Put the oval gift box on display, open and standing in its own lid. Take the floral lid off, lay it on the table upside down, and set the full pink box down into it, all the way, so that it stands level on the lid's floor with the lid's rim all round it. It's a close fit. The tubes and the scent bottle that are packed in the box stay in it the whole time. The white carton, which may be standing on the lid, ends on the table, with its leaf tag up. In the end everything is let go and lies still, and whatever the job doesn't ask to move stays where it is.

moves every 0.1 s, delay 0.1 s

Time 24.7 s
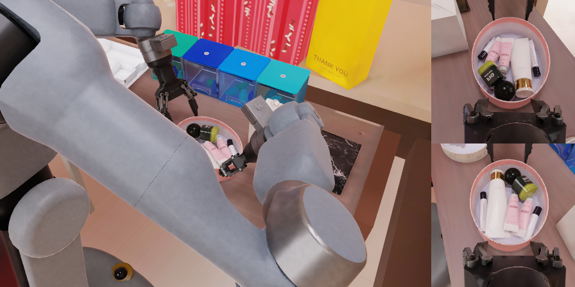C547 R510688406466585541577500563074e519592292 L482688440534585460422501437075e369610454

R485494511503499502500 L509495481497502498500
R482493513503498503500 L511493478497503497500
R482489512503498503500 L511489478497503497500
R483485512504498503500 L511485479497503497500
R483476512504498503500 L511476479497503497500e504494505
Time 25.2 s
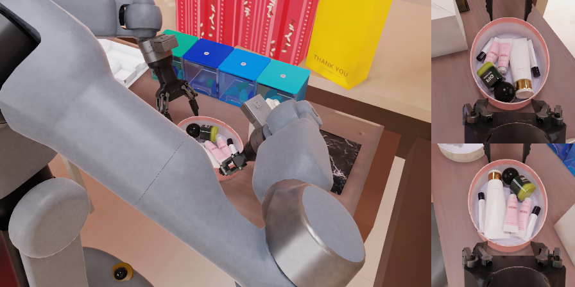C547 R510688406467585541578500563076e519591292 L482688440533585460422500437076e369609454

R484467512504498503500 L511467480497503497500e503491508
R485464512504498503500 L512463481497503496500
R484466511504498503500e500496497 L511465480497503496500
R484476511504498503500e499501499 L510474481497503497500
R484486511503498503500 L511482480496503497500
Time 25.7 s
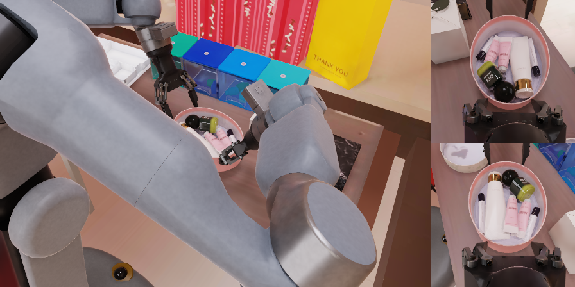C547 R510678406467585541578500563076e520588290 L482679440533586460423500437077e368606456

R484491509503498503500 L510487478496503496500
R484491510503497502500 L510488479497503496500
R484491510503497502500 L510488480497503496500
R484490511504498503500 L510488480496504497500
R484490510504498503500 L510488480496504497500
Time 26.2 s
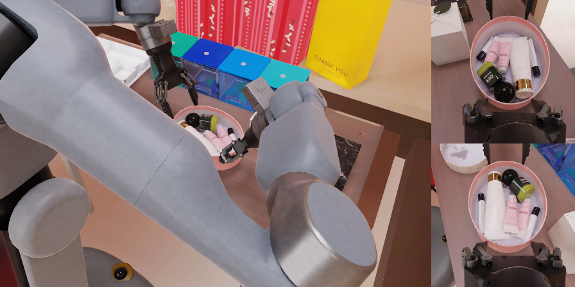C547 R510677406467585541578500563076e520588290 L482678440533586460423500437077e368606457

R484491510503498503500 L510488480497503497500
R484491510503497503500 L511488480497503497500
R485491510503497502500 L511488480497503497500
R485491510504498502500 L510489480497503496500
R484492510504498503500 L510489479497503496500
